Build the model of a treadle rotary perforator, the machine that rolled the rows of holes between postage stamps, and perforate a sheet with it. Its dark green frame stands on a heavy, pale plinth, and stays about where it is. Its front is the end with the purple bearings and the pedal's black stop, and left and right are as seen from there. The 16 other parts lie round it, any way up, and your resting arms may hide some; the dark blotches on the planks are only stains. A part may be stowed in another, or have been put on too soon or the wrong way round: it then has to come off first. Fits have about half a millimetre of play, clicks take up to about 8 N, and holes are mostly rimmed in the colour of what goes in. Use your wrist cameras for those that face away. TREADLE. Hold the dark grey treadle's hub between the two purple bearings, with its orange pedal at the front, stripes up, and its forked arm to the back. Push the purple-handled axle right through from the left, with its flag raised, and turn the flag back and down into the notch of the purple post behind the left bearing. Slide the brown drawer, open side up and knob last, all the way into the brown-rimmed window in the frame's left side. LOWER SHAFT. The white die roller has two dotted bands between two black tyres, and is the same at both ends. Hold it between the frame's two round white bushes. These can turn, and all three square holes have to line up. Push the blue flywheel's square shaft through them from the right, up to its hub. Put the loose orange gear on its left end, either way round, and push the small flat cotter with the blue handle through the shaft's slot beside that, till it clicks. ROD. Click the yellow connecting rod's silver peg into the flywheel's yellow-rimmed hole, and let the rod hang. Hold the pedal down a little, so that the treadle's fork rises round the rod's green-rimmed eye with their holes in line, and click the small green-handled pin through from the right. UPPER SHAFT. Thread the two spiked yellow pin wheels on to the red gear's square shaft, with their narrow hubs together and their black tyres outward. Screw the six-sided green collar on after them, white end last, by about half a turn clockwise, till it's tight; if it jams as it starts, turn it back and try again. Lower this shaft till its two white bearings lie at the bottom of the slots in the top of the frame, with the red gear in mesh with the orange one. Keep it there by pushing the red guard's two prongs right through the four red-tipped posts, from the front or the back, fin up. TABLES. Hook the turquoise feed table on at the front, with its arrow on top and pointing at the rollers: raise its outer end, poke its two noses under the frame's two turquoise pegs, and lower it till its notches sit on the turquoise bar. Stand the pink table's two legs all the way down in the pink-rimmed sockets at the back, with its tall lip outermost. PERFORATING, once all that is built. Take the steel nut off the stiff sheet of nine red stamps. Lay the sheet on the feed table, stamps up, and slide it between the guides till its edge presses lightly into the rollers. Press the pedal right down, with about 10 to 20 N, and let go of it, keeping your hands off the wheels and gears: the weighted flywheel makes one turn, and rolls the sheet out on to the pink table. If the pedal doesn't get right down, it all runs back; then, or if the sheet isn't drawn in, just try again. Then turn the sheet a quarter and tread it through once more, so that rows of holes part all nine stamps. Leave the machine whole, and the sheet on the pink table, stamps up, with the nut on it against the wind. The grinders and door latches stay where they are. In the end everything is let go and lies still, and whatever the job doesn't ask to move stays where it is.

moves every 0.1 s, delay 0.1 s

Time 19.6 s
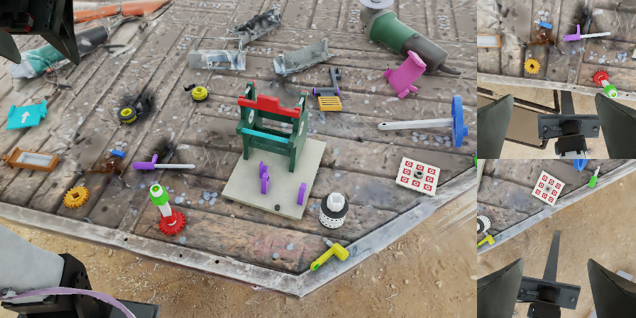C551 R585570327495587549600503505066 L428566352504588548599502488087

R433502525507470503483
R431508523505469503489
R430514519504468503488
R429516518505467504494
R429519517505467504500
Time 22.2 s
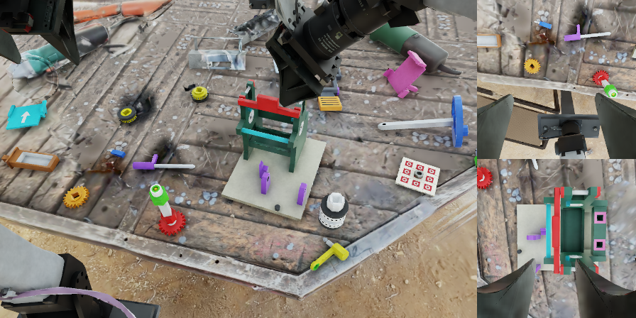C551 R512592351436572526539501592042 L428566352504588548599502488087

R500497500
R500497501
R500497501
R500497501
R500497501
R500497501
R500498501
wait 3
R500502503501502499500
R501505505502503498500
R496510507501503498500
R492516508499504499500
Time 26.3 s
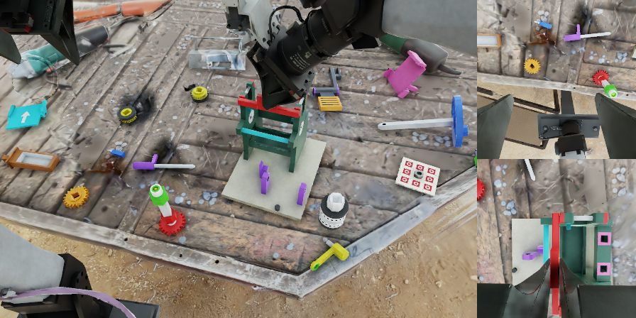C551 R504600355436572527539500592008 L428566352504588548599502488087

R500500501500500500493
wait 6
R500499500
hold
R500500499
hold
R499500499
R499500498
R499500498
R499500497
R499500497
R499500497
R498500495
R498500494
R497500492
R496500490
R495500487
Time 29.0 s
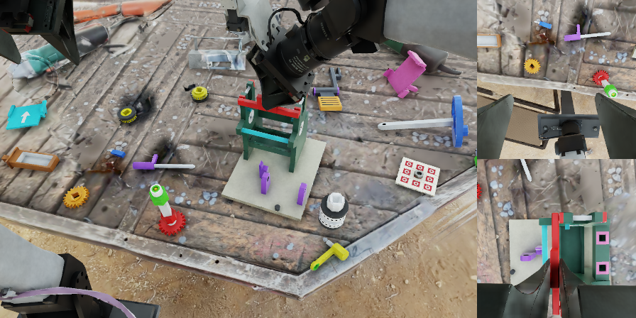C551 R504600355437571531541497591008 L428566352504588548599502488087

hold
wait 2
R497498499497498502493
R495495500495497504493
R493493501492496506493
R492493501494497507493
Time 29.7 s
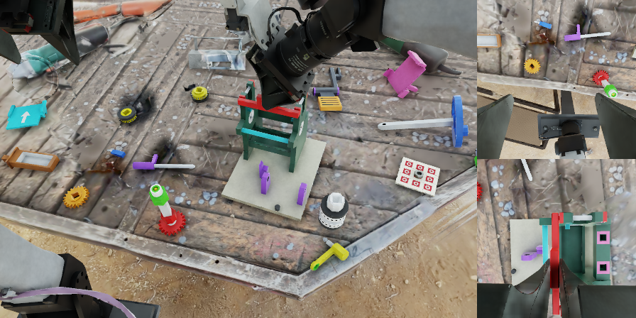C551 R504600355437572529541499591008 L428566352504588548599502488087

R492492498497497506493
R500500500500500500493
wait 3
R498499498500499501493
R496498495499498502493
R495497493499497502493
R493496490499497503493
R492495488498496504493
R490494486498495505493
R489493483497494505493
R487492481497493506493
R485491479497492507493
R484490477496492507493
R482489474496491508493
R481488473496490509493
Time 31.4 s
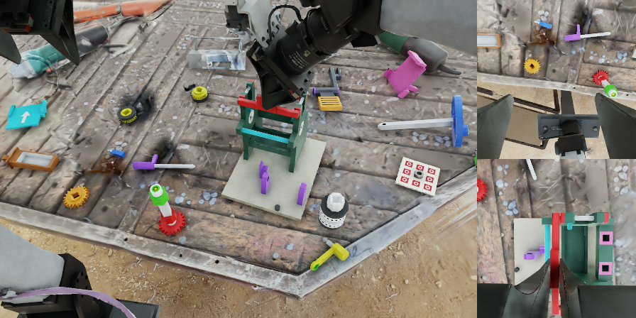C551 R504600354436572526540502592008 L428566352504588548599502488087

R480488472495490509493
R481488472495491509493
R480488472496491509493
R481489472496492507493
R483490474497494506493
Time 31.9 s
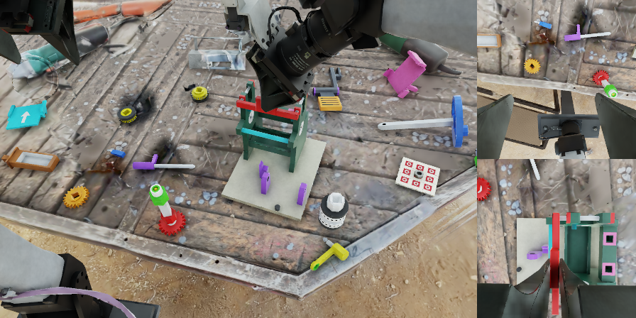C551 R503600353435572525538502592008 L428566352504588548599502488087

R483490474497494506493
R483490473497494506493
R484490475497494506493
R484490476498494505493
R485490477498495505493
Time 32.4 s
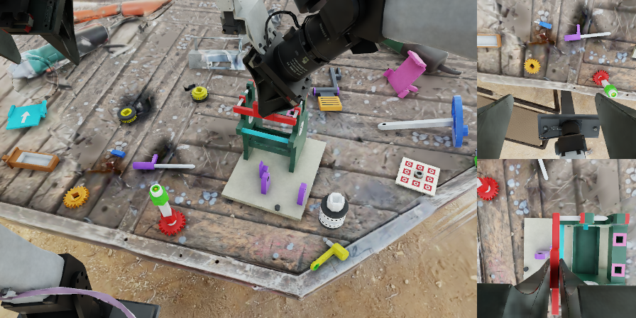C551 R502600350435572524538503593008 L428566352504588548599502488087

R485491477498495505493
R485491477498495505493
R485491477498495505493
R485491477498494505493
R485491477498494505493
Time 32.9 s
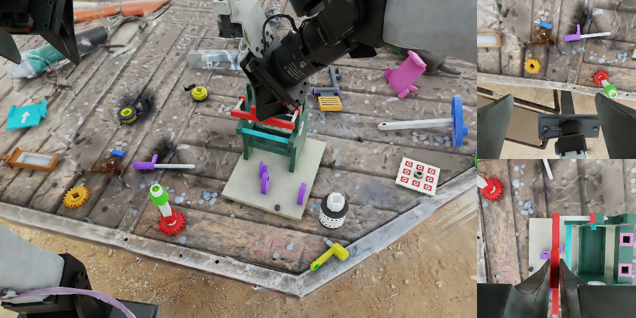C551 R501599347435572524538504592008 L428566352504588548599502488087

R485491477499494505493
R485491477499494505493
R485492477498495505493
R486491477498495505493
R486492477498495505493
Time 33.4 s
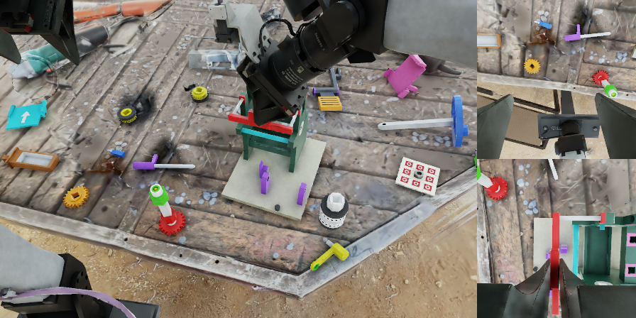C551 R500599345435572524538503593008 L428566352504588548599502488087

R486492477498494505493
R488491480499495505493
R496489488500499504493
R500488492501501503493
R500486492502501503493
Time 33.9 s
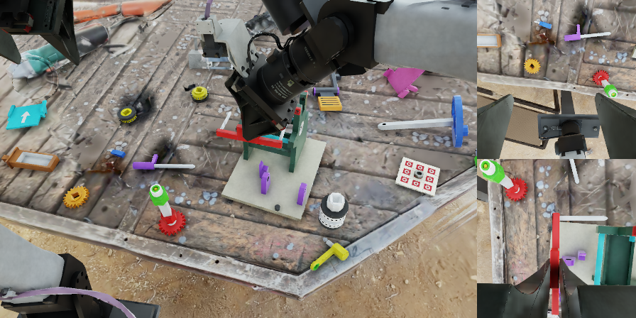C551 R495601338432572517532508594008 L428566352504588548599502488087

R500484492503501503493
R500483492503501503493
R501481493504502503493
R501482493504502503493
R502483493504502503493
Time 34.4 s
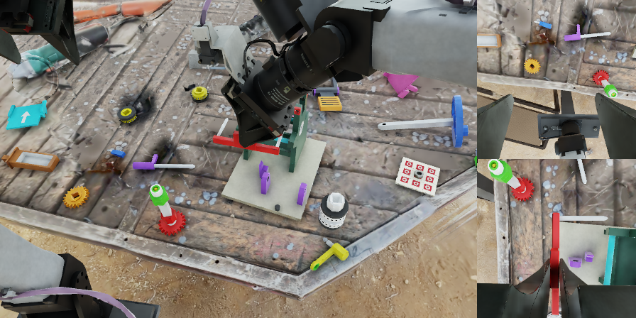C551 R494602336432572515531509595008 L428566352504588548599502488087

R503484494504502502493
R504484496503503502493
R504484499504503502493
R505484500504503502493
R505484500504503502493
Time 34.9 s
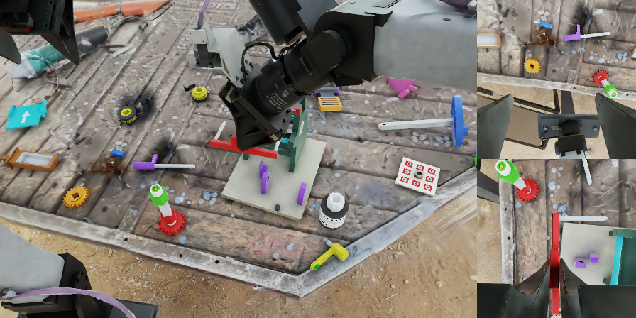C551 R493602334431571515531509595008 L428566352504588548599502488087

R505484500504503502493
R503485500503502502493
R502492501
hold
hold
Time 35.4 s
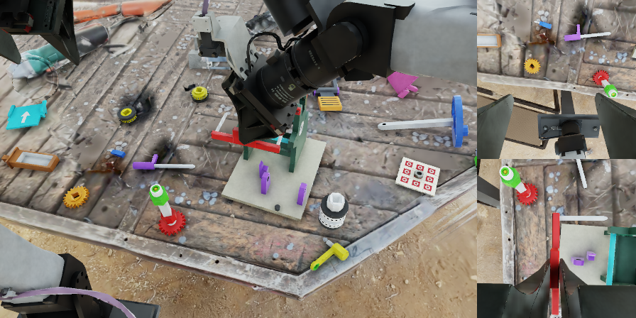C551 R494597334430569519532507594008 L428566352504588548599502488087

hold
R499514494498494497493
R499528488495488494493
R499537477496478492493
R498544470497469492493
R499541465501464494493
R501535465504462496493
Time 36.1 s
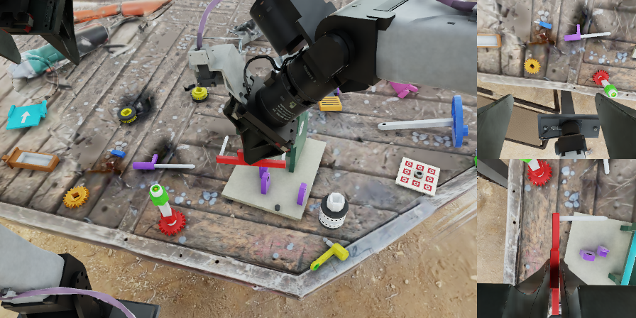C551 R496605327434575505516508598008 L428566352504588548599502488087

R501541464503460499493
R499548463501459501493
R497557464500460504493
R495560465499461506493
R495554471498468507493
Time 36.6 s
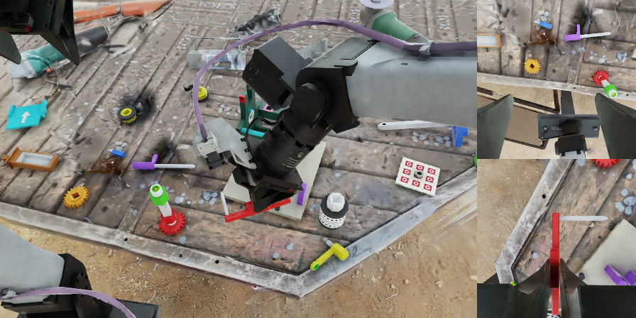C551 R498619316440578481476506597008 L428566352504588548599502488087

R495547476498474508493
R496536484498483506493
R497528488497489505493
R497520491497493503493
R498516491496495502493
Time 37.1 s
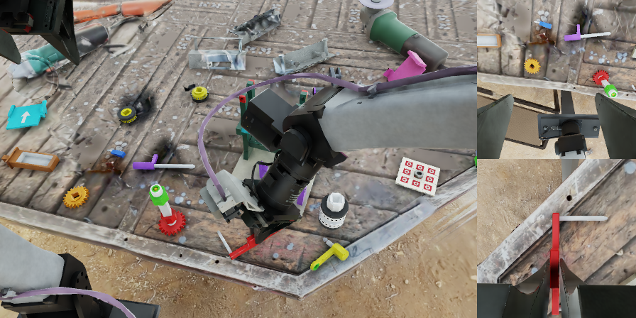C551 R497635309444575465451503587008 L428566352504588548599502488087

R499512492496496501493
R499511492496496501493
R499510492496497501493
R499510492496497501493
R499510492495497500493
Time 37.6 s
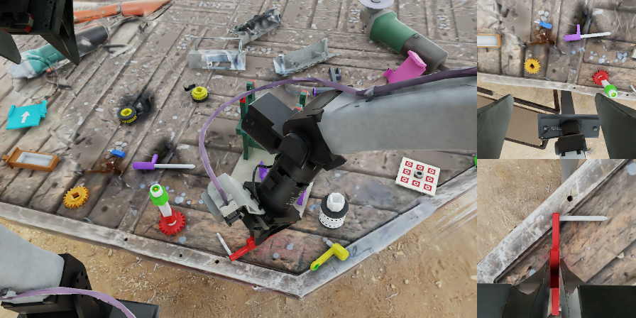C551 R497637309443575465449502586008 L428566352504588548599502488087

R499508493496497500493
R499504495498498500493
R499500498
hold
hold
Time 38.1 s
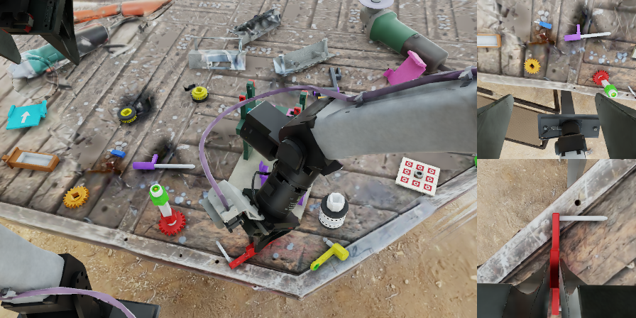C551 R496639307444573461447504585008 L428566352504588548599502488087

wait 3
R500501501
R499502501
R500504500
R500506500499501500493
R500507499
R500508499
R501507499
R502507499
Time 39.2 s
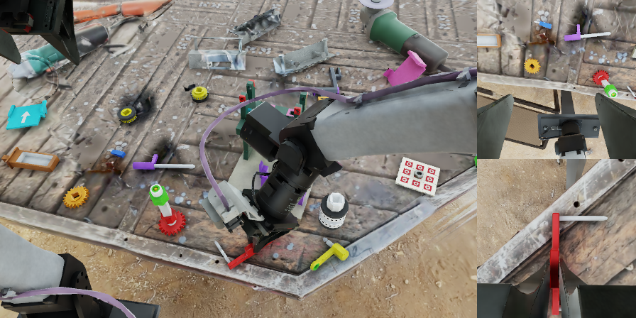C551 R496639307443572461447504584008 L428566352504588548599502488087

R502507499
R502507499
R503507499
R500500500500500500493
hold
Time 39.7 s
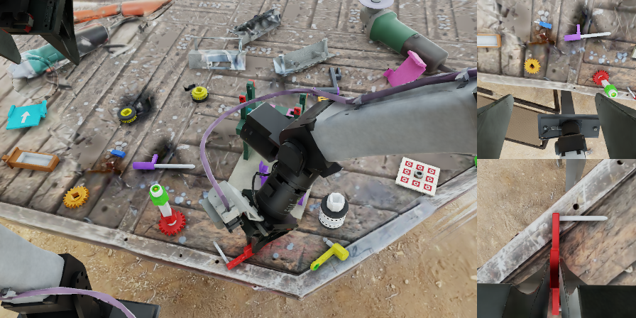C551 R495640307442572461446503584008 L428566352504588548599502488087

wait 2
R500500500500500500514
R500500500500500500514
R500500500500500500512
R499497501
R499496502
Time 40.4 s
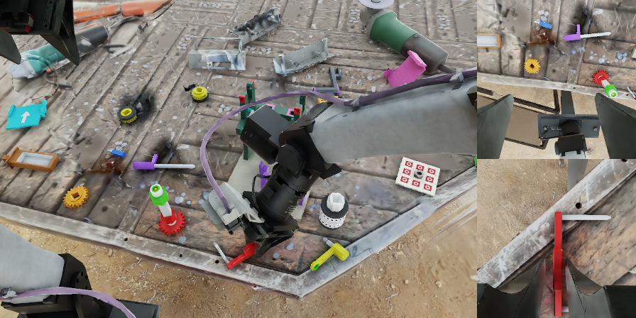C551 R496641307443572460446504584021 L428566352504588548599502488087

R499496501
R499482511504501503500 L494509500497495499492
R499467519506502505500 L489519499493490497492
R504460524507502506500 L474528503490481495487
R508455529508501507500 L461531508490473493491
R509459527508501507500 L450535510490467494487
R506466523508500507500 L446538508489464495491
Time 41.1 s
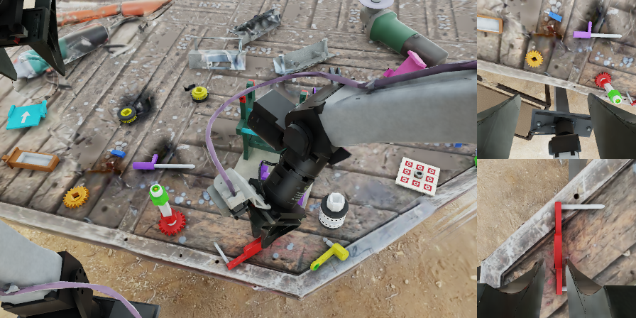C551 R499634310443572461448506585021 L419573353499592540600498507069

R502485510505498505500 L446540507490464495487
R500501500501497502500 L448541508490463495492
R499501499501497502500 L450543507491463494487
L451545507491463494491
L450542509493464494494
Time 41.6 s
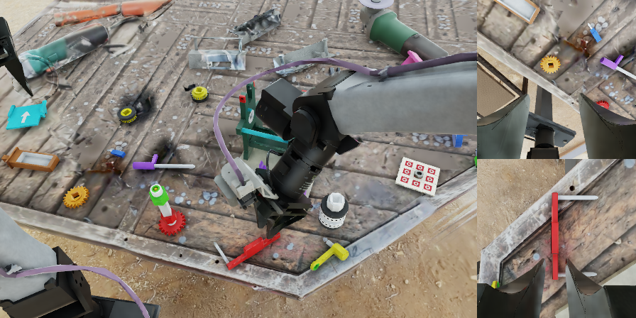C551 R501632312443572461447503585021 L397589358489596526586496551049

L448539513496464496500
L448540514496464497500
L449540514497464497500
L449537517499466497500
L448535521501467497500
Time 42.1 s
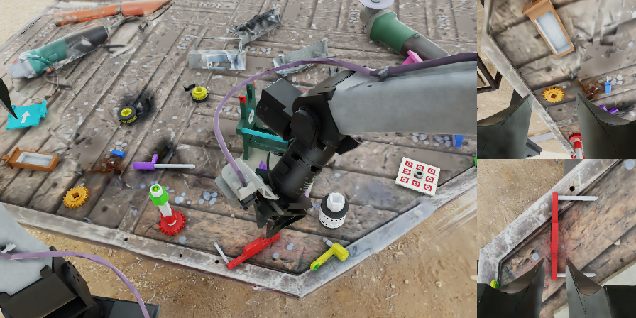C551 R501632312443572461446502584021 L376608362488599511555497583046

L450536520501469498500
L454540515499470498500
L466536509498476498500
L475530506499482499500
L487522501499488499500
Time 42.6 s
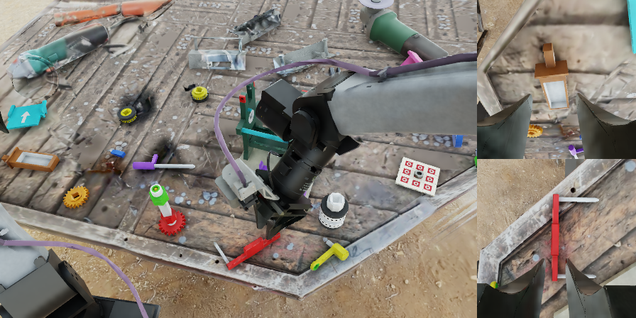C551 R501632311442572461446502584021 L360625367490599504525499597046

L495518496498493499500
L497513494497495499500
L499512493497496498500
L498510494497496499500
L498510494497497499500
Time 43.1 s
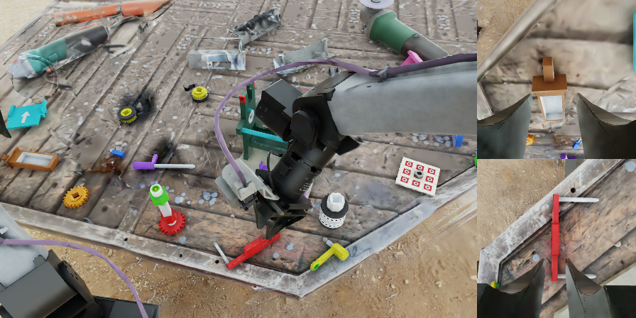C551 R501632311442571461446502584021 L358629368489599503519499598046

L498510494497497499500
L498510494497497498500
L498509494498497498500
L499506495
L500501497
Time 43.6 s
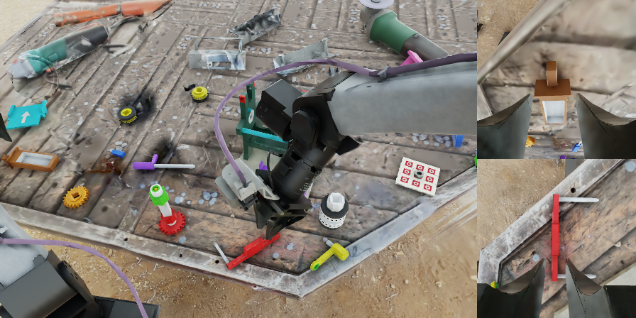C551 R501632311442571461446502584021 L358631367491600501517501599046

hold
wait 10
L500502501
L499505501
L498511502500500501500
L497517502
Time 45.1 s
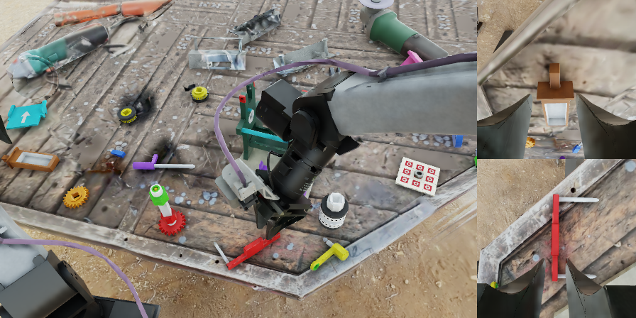C551 R501632311442571461446502584021 L358632367491600501516501599046

L498519500
L499521499
L499519498
L500516498
L499511498
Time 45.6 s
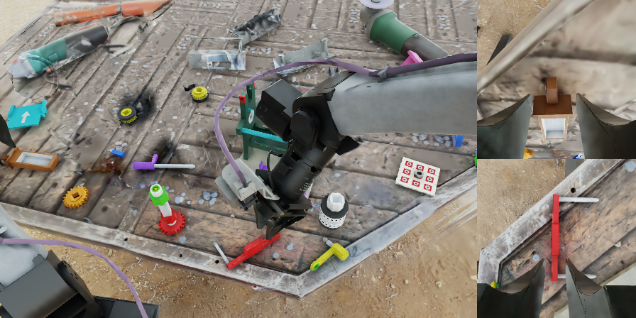C551 R501632311442571461446502584021 L357637367490599502516500599046

L499508498
L499508499
L499508499
L499508498
L499506498
L500503499
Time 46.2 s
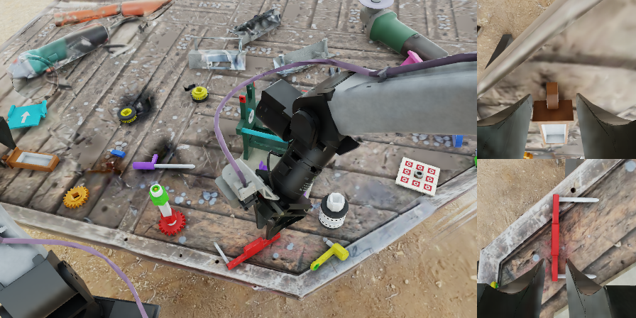C551 R501632311442571461446502584021 L357639367490600501516501599046

hold
hold
hold
L499500500500500501460
L499500500500500501460
